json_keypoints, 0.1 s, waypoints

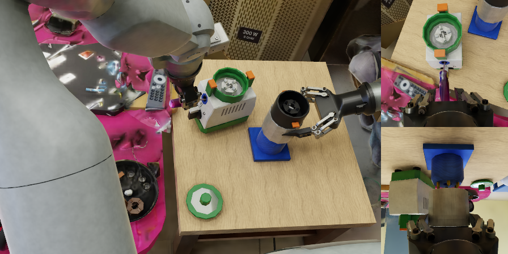R 463 -141 124, -6 94 -35, -100 -6 0, 75. L 504 76 133, 22 -14 -97, -92 -35 -15, 36. Camera 3 205 869, 50 -16 -85, -9 -99 14
{"right": {"points": [469.1, -253.4, 165.1, 509.9, -138.2, 123.4, 415.1, -143.6, 123.9]}, "left": {"points": [478.6, 92.9, 249.3, 478.4, 65.9, 129.0, 530.6, 85.6, 137.8]}}

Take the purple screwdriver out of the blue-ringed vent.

{"right": {"points": [468.5, -253.5, 165.7, 490.9, -139.5, 125.3, 436.9, -141.7, 125.3]}, "left": {"points": [478.9, 93.1, 249.3, 478.6, 66.4, 128.9, 530.7, 86.0, 137.7]}}
